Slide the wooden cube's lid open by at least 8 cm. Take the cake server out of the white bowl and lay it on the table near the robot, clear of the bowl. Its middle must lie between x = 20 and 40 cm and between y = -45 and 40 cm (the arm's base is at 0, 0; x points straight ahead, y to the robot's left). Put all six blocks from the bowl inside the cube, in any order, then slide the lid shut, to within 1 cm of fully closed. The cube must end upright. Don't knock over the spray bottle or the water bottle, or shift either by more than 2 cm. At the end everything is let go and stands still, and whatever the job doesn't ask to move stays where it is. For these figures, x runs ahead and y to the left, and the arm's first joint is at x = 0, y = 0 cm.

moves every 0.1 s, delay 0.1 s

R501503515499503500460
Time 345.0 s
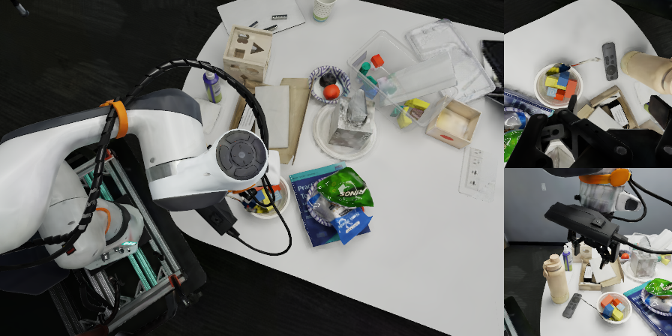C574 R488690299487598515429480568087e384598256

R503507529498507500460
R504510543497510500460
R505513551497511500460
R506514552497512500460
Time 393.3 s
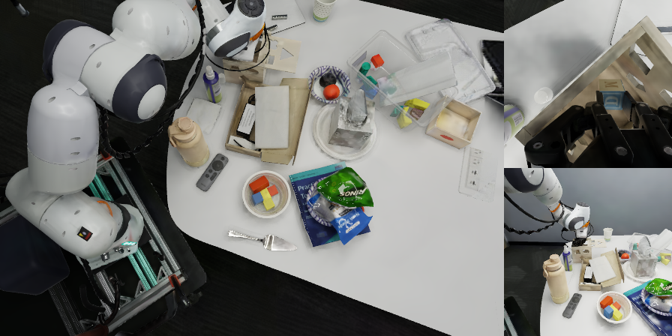C574 R495750429491595529580489559029e440627330

R508519514503501500490
R507520514503501500490
R507518513503501501490
R508515512
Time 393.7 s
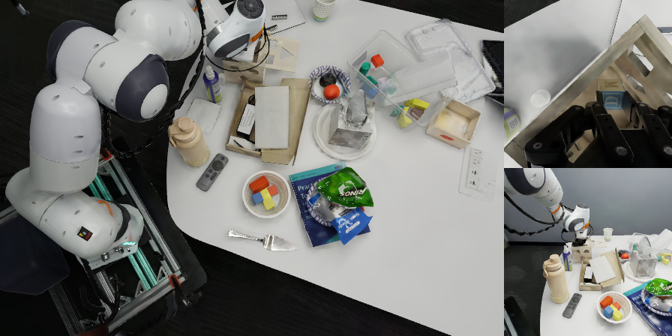C574 R495753430492595530580489559029e440628331

R508513511
R507511510503501501514
R507510510503501501508
R507510510503501501508
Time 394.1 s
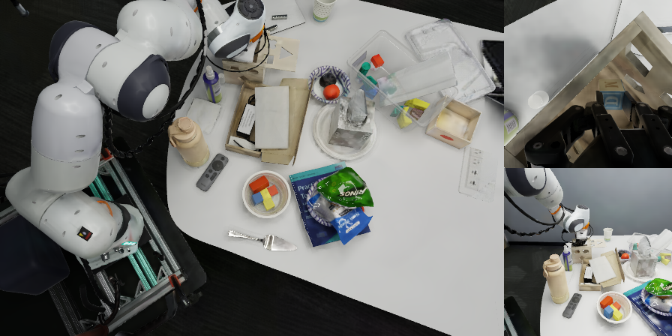C574 R495754430491595530580489559036e441630332

R507509509
R506506507
R505502505
R503498503
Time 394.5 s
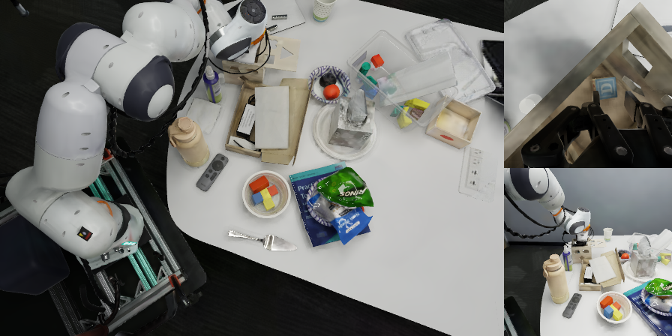C574 R497757432491594532581488558037e442632333

R501496501
R500496500
R499497499
R498498498
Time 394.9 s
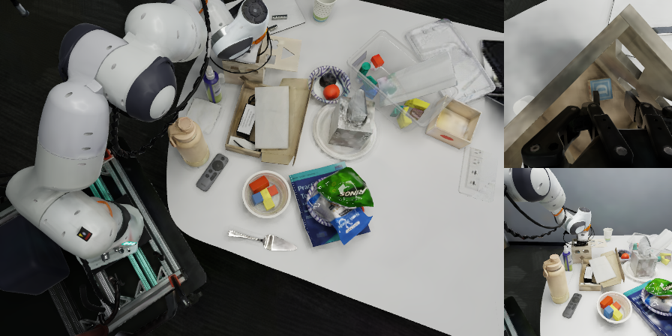C574 R497756433491594532581488558037e442632333

R498498498
R498498498
R498498498
R498498498
R498498498
R498498498
R498498497
R498499497
R498499497
R498499497
R498499497
R498500497
R499501498
hold
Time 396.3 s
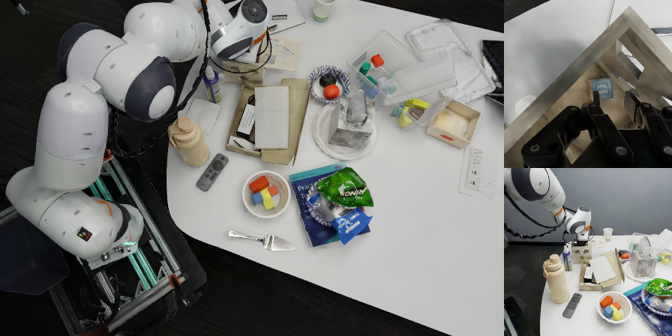C574 R497756432491594532581488558037e442632333

hold
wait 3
R501486497
R502472494
R504452488
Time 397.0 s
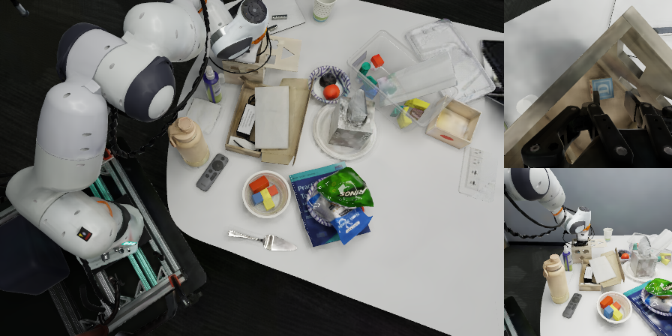C574 R497754433491594533581487558037e442630332

R504436481
R505429471
R505429463497500500500
R505450453495501500505
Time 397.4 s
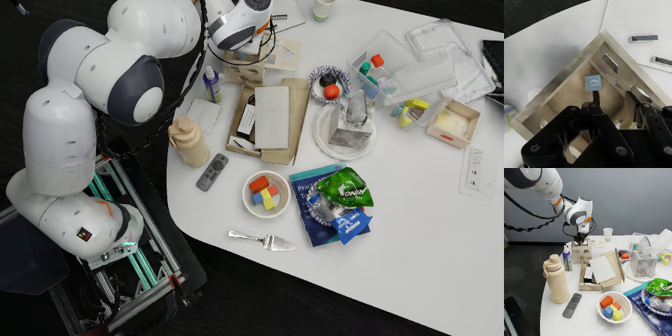C574 R499735429491594534581487558037e439621325

R504471446493501499505
R504489443492502499500
R502499457494502499500
R503502459494502499500
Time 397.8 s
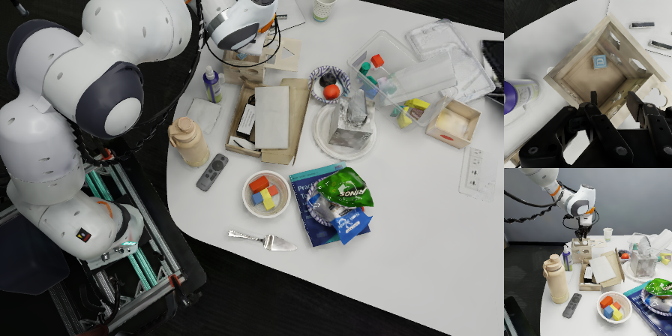C574 R501727415491595530581489557042e435613317

R504501458494502499500
R507499452494502498500
R506497462495501498500
R507495460496501498500
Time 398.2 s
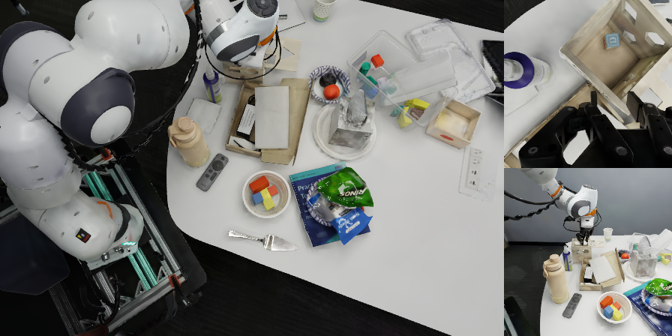C574 R502728403492596526582492556042e433609313

R507495459495501498500
R508496453495501498500
R507496463496500498500
R507496461496500498500
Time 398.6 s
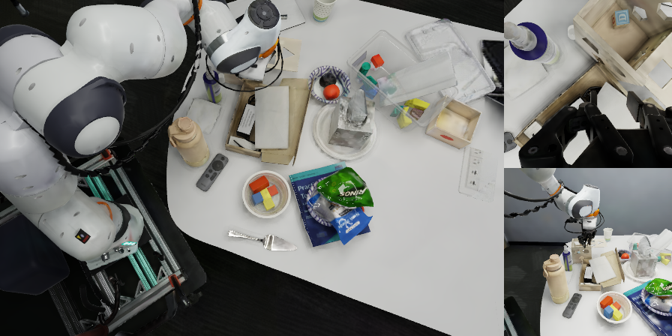C574 R504728392493597522584493554042e432606308

R507495459495500498500
R508496453495500498500
R507495464496500498500
R507495462496500498500
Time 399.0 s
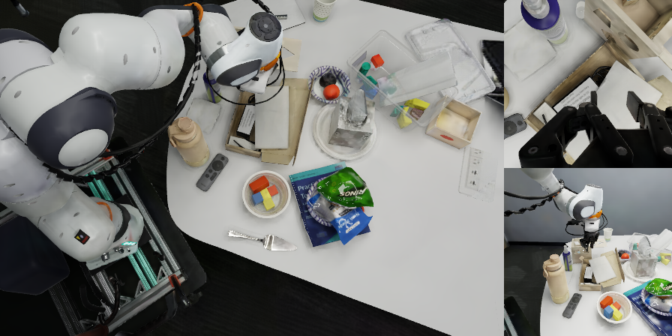C574 R505728380494598519584495553042e430603304

R508494460495500498500
R509494454495500498500
R508494464496500498500
R508494462496500498500
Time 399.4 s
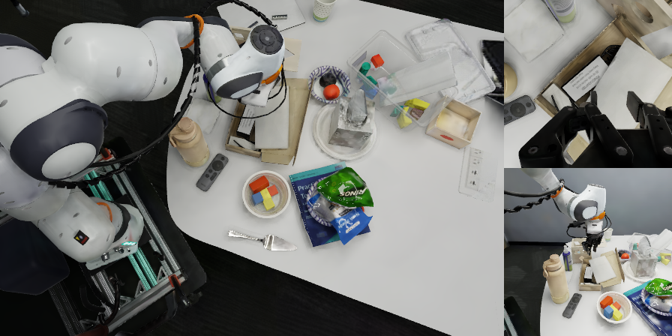C574 R507728369495599515585496552042e428601300

R508494460495500498500
R510494454495500498500
R509494465496500498500
R509493463496500498500
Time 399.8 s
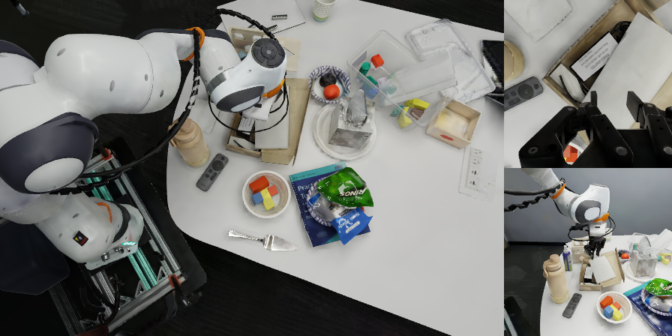C574 R509728357496599511586497551042e427600296

R509493461495499498500
R510493455495500498500
R509493464496500498500
R510493463496500498500
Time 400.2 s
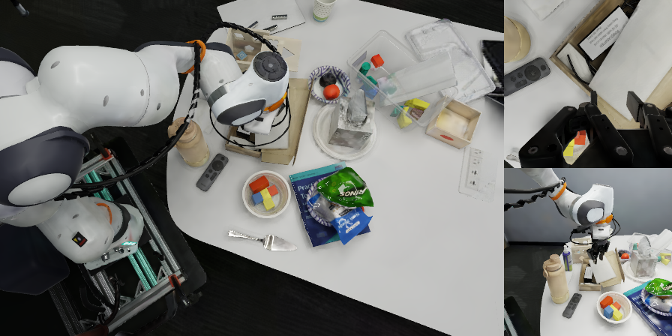C574 R510728346497600507587499550042e425598292

R510494460496500498500
R511495455495500498500
R510495464496499498500
R510495463497499498500
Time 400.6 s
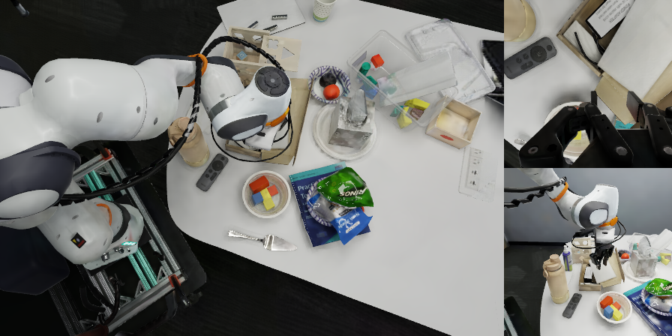C574 R512728334498600504587500549042e424597288

R511496461497500498500
R512498455497500498500
R512497465498500498500
R513499464
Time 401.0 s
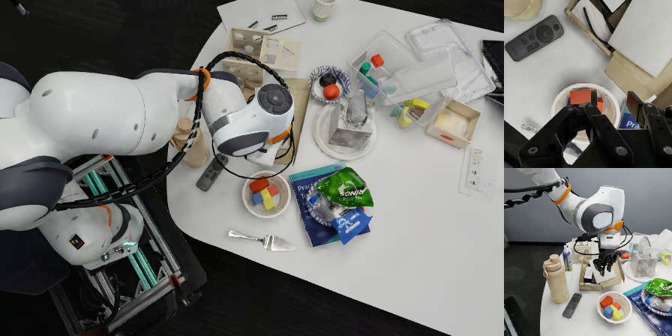C574 R513729323497600502588501548042e423597285

R514501462499499497500
R515503456498500497500
R515501466499500496500
R516502466499500496500
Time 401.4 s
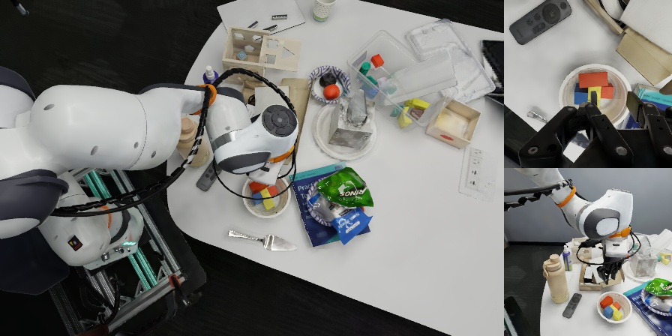C574 R514731312496600501589503546042e424597283

R516502468499499496500
R516502468499499496500
R517502469499499496500
R517501475499499496500
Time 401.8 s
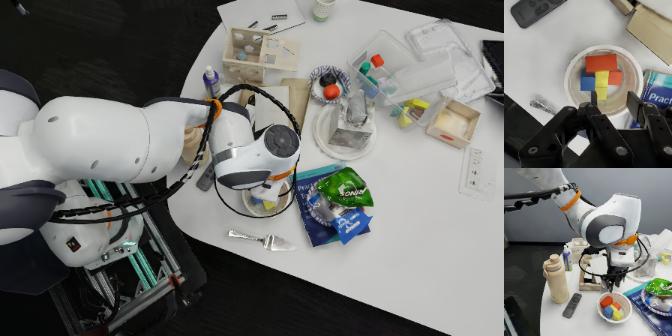C574 R514733303497600501589503545042e424597282

R516501480499499496500
R516501483499499496500
R516501485499499496500
R516501486499499496500
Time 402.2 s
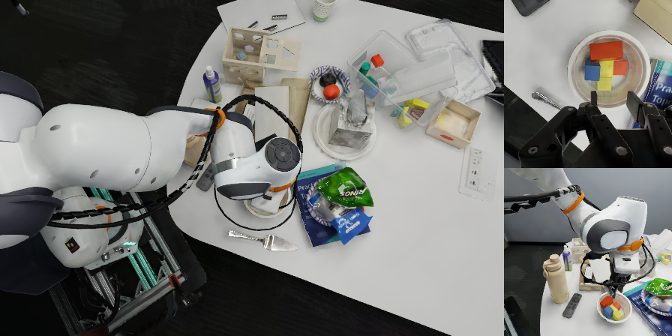C574 R515734298497600501589502545042e424597281

R516501486499499496500
R516501487499499496500
R517502487499499497500
R516501489499499497500
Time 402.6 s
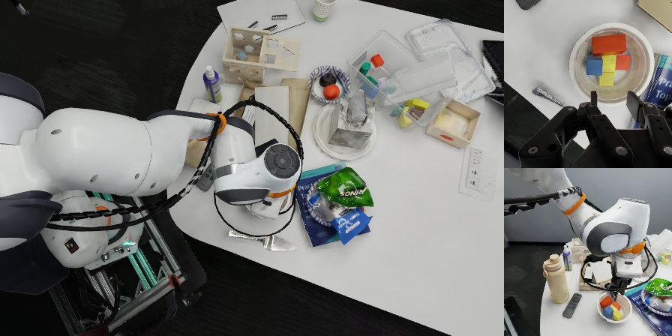C574 R515734296497600501589502545042e424597280

R516501491499499497500
R516500494499499497500
R516500496499499497500
R516500496499499497500
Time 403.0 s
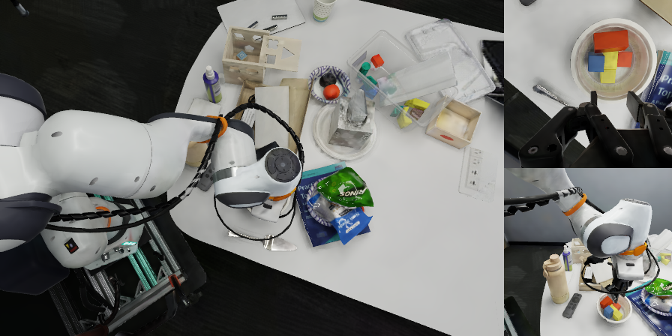C574 R515734294497600501589502545042e425597280

R516500496499499497500
R515500496
R512500497
R509500499
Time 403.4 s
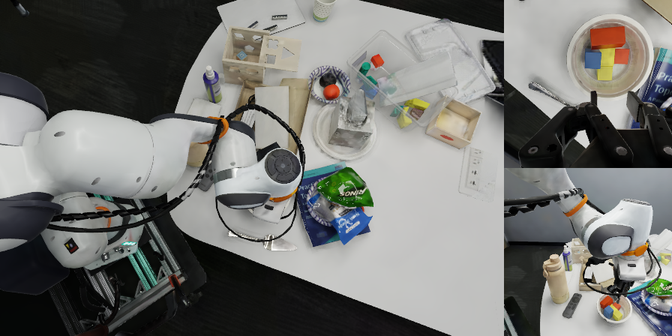C574 R518735293500600501589500546042e425597281

R506500500
R503500500
hold
hold
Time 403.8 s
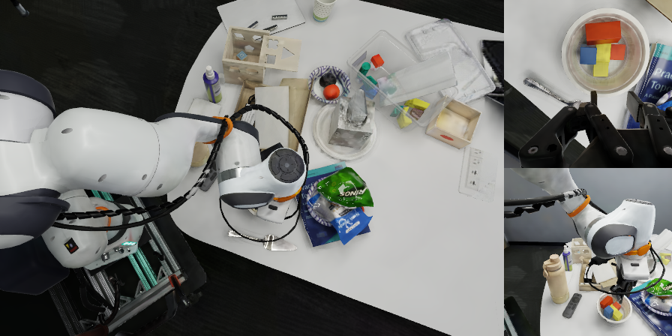C574 R520735293500600500589500546042e427597281

R498499501
R498499501
R498499501
R498499501
R498499501
R498499501
R498499501
R496514501502500498500
R494528501503500496500
R493542501503500494500
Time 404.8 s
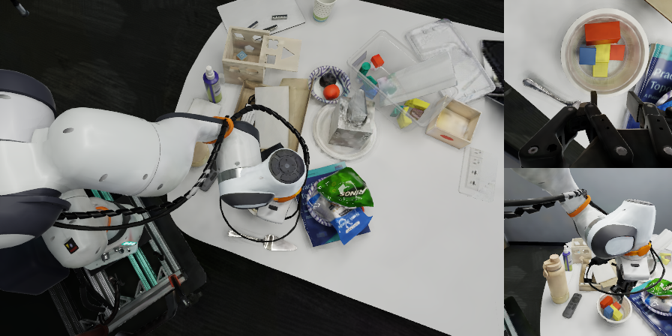C574 R520736294501600502589498546042e428598283

R492552500502500494500
R493551499501500495500
R496547498500500497500
R499539498
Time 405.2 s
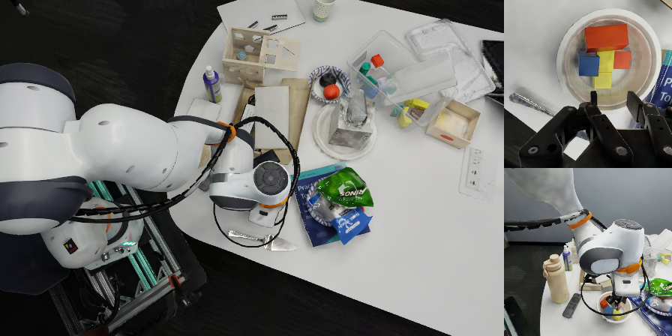C574 R517750294506600505589492545042e434601287

R502532498
R504524498
R505519499
R507516500
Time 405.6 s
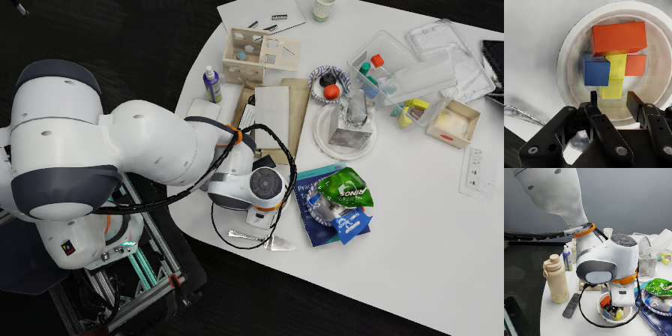C574 R516757294506600505589492545042e440604290

R507514500
R506514500
R506514500
R506514500
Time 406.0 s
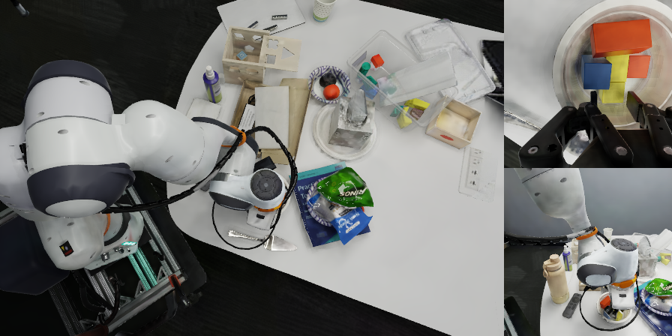C574 R517760294506600505589492545042e443606291

R506513500
R505510500
R505507500
R504505500
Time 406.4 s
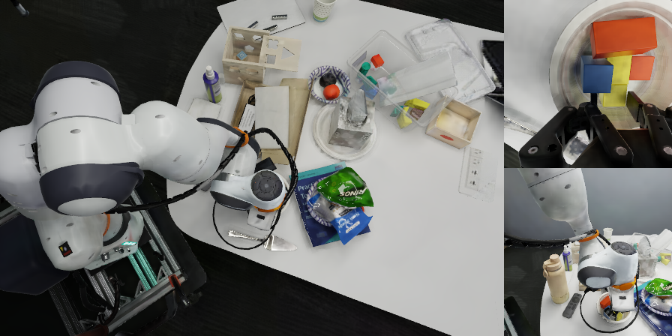C574 R517763294506600505589492545042e445607292

R504504500
R504503500
R504503500
R503503499
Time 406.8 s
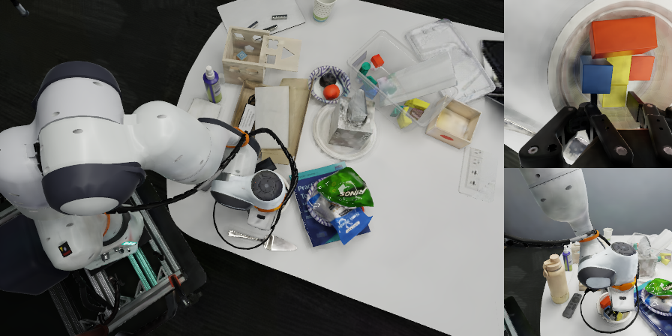C574 R517763294507600505589492545042e446608292

R502503499
R501502500
hold
hold
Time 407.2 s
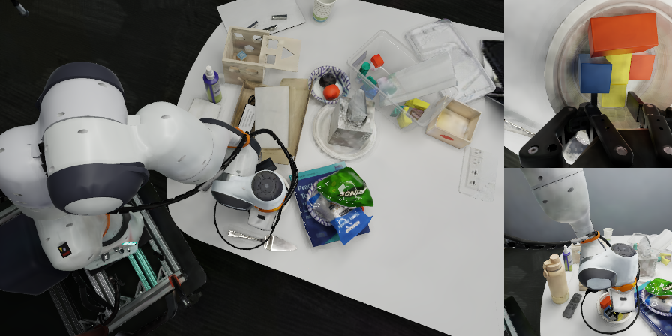C574 R518764294507600504589492546042e446608292

hold
hold
hold
R500499500500500499460
R500499500500500499460
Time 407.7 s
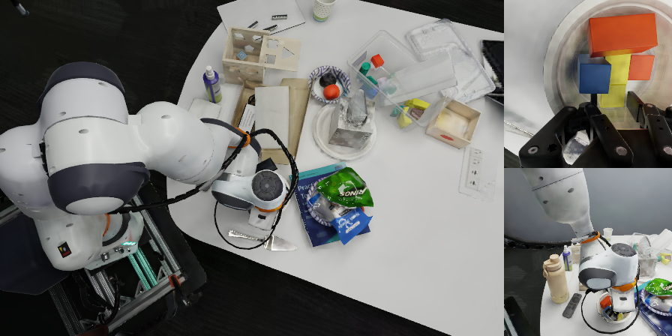C574 R518764294507600504589492545038e446608292

R499499500500500500462
R498500500500500500471
R498500499500500500471
R498500499500500500471
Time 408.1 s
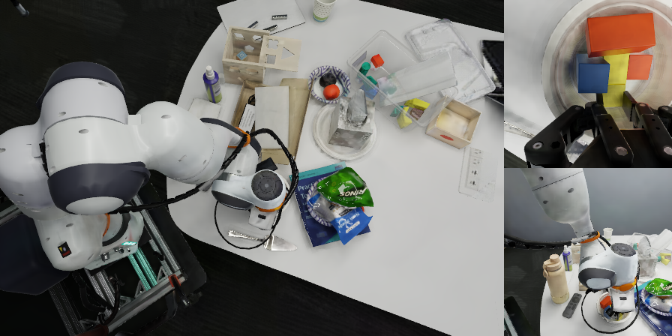C574 R518764294508600504589491545029e445608292

R498500499
R498500499
R498500499
hold
R503486500
R509471500
R515453501
R519438504
R515431518500500503490
R510429529500500504490
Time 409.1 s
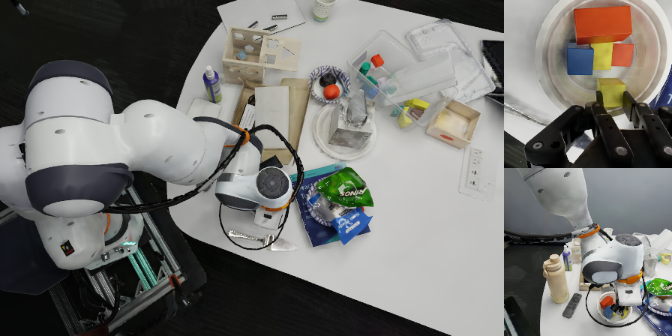C574 R524752294509600504588490547029e440604290

R500440538499500504490
R494453542498500505490
R489463541497500505490
R491475529497501504490
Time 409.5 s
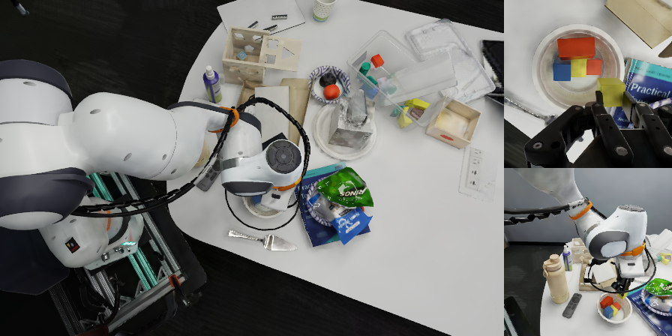C574 R524737307507600505587492549029e431599287

R492478528497501504490
R492477529496501504490
R492474535496500504490
R494477529496500504490
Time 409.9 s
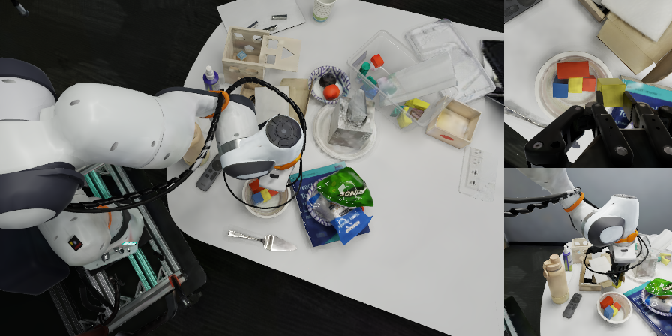C574 R522732317504600504587495549029e428598287

R493478532496500503490
R493480533496500503490
R492480538496500503490
R494483530496501502490
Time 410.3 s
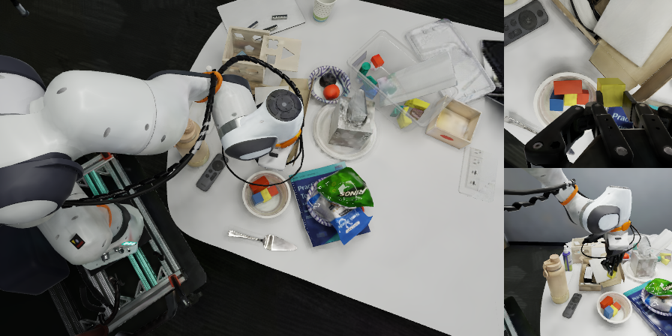C574 R520728328502600504586496551029e426598288

R494486532496501502490
R494489533496501502490
R493490538495500502490
R496492531495501501490
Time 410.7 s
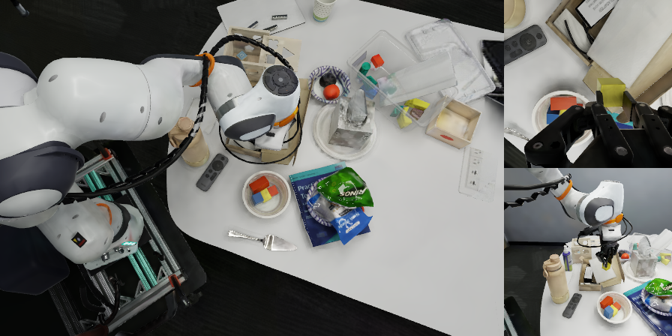C574 R517725339501600504585497552029e425598290

R497495534495501501490
R497498535495501501490
R497499540495500501490
R499500532495501501490
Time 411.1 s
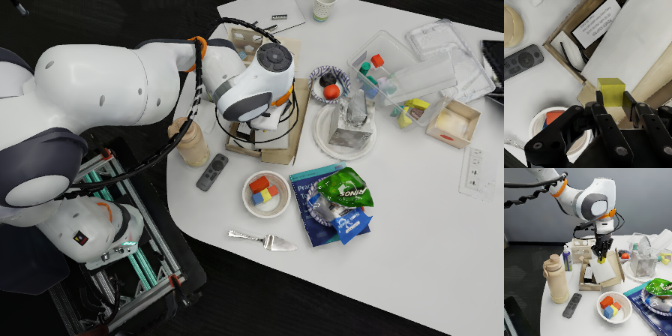C574 R514723351501600504584497554029e426599294

R498500535495501501490
R498500537495501501490
R497499543496501501490
R498499535496501501490
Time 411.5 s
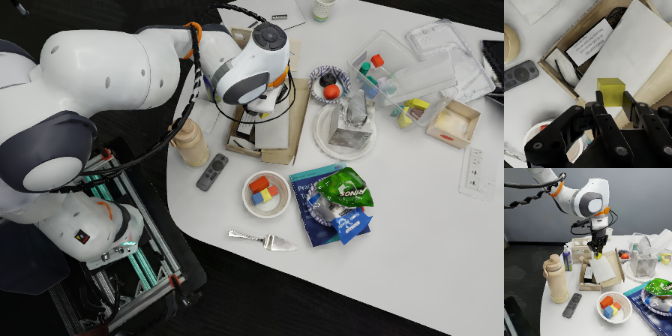C574 R512723362501600504583497555029e427600298

R498499537496501501490
R498499539496501502490
R497499544496501502490
R498499537496502501490
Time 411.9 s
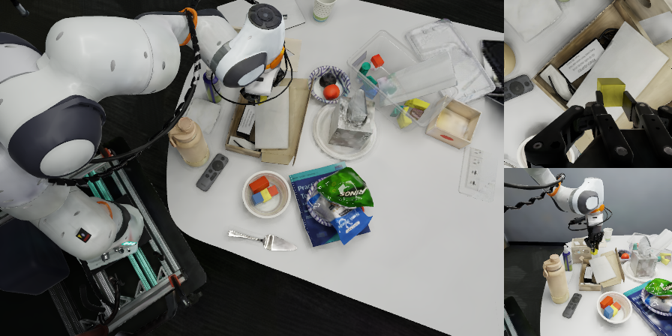C574 R510723373501600503582497557029e428602303

R497500539496502501490
R496501541496501501490
R495500546497501501490
R497500538497502501490
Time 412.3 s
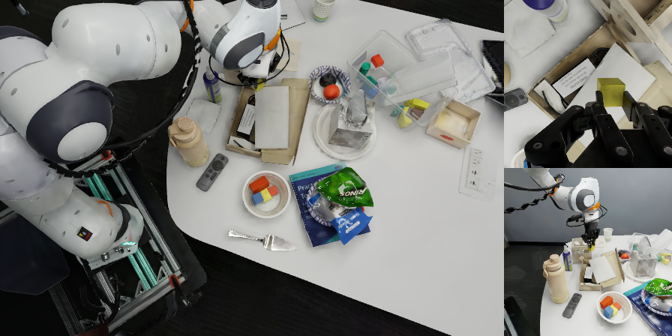C574 R508723385501600503581497559029e430605308

R496500539497502502490
R496500541496502502490
R496500546496501501490
R497500539497502501490
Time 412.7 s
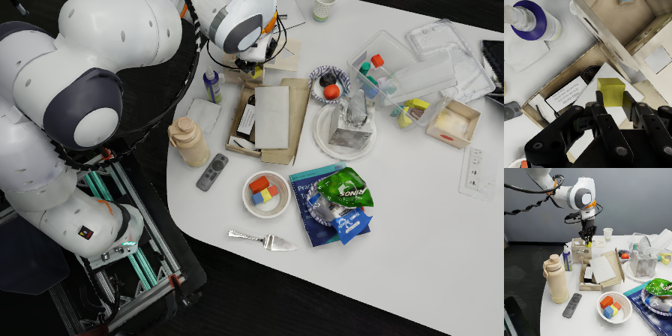C574 R506722396501600503580498560029e431608314

R496501541497502501490
R496502539496502501490
R497501538496502501490
R497501535496502501490
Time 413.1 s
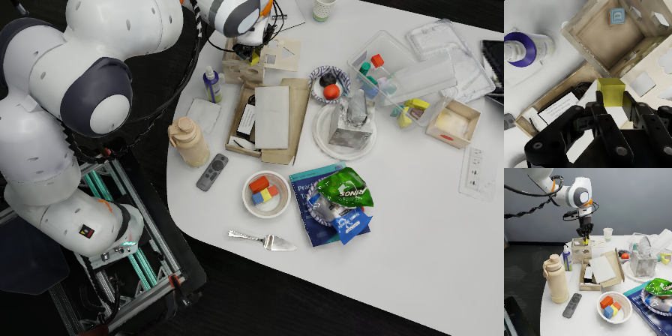C574 R504722407501600503579498561029e432612319

R498501528497502501490
R499501523497502501490
R499501519497502501490
R499500516497502501490
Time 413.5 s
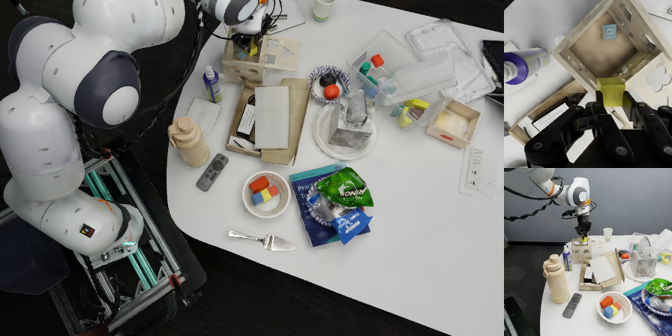C574 R504723414500600503579498562029e433616323

R498500515497503500490
R498500514496503500490
R497500513496503500490
R497500513496502501490
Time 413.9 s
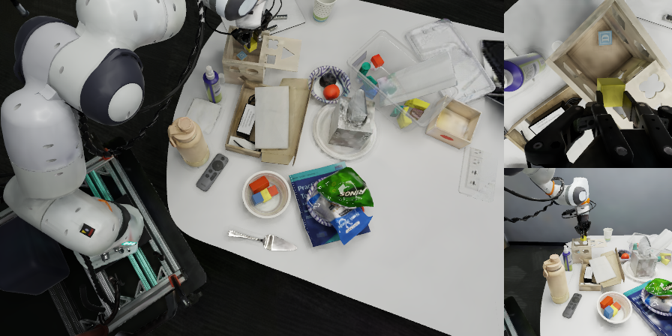C574 R503723418500600503579498562029e434618325

R498501511496502500490
R499501507497503500490
R500501504497503500490
R499501502497503500490
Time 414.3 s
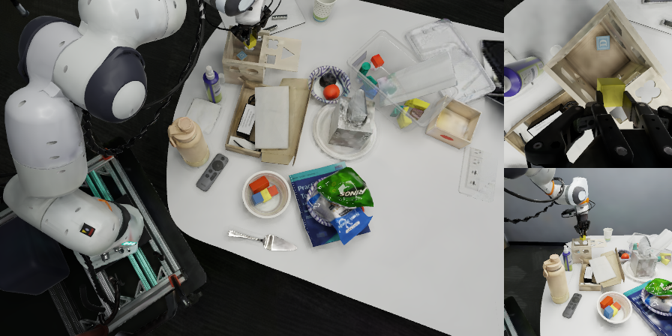C574 R503723420500600503578498562029e434619327

R499500502497503500490
R499500502497503500490
R500500502497502500490
R501500501497501500490
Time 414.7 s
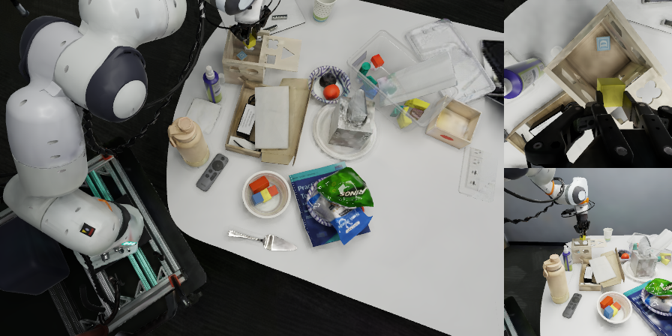C574 R502723421499600502579499561029e434620327

R502501500
R503500499
R502500498
R502500498
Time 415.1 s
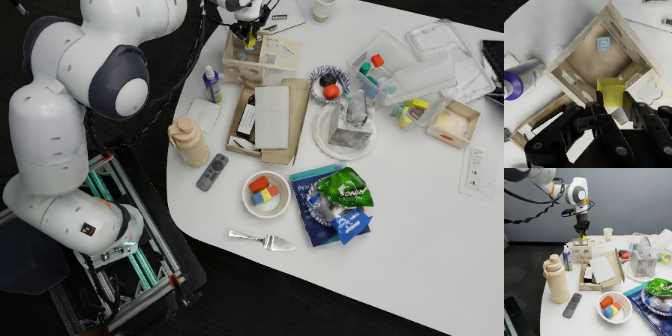C574 R503723421499600500580500560029e434621328

R501499498
hold
hold
hold
hold
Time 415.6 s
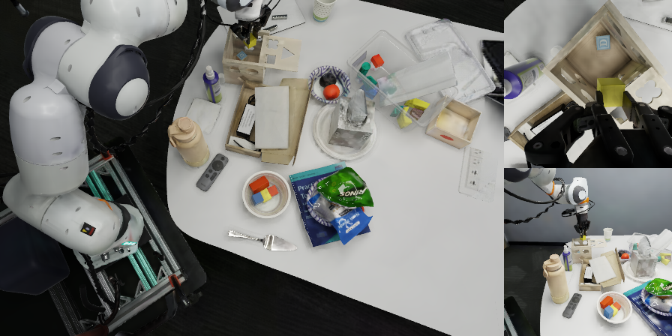C574 R503723421500600500580500560029e434621329

hold
hold
R494504501504499493490
R489508503507498485490
R483512504510497479490
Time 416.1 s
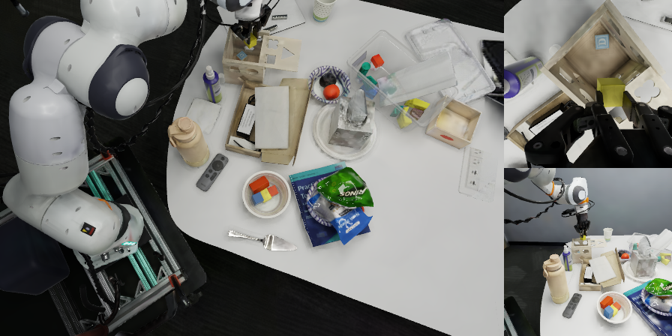C574 R504724422505600501579495561029e433620329

R475514500511496477490
R473517497511496477490
R475519494511496478490
R486527494509497485490
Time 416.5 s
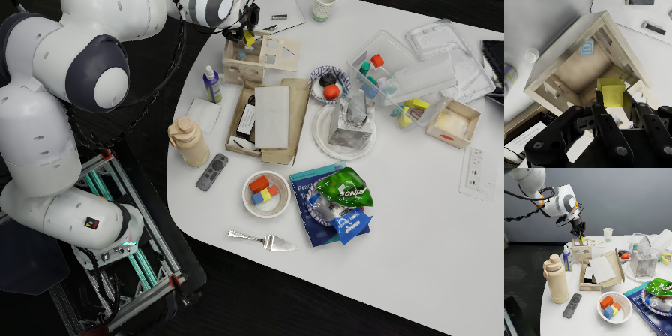C574 R500730426531595510572470563029e426617329

R496534495507498492490
R503528496505499496490
R513531500504499498490
R515533504503500499490
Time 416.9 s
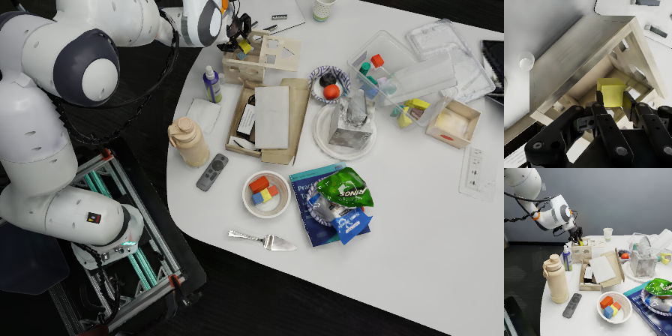C574 R499738425537592514568463563029e423619332

R513532507503500499490
R514530510504500499490
R513526512504500500490
R512522511504500500490
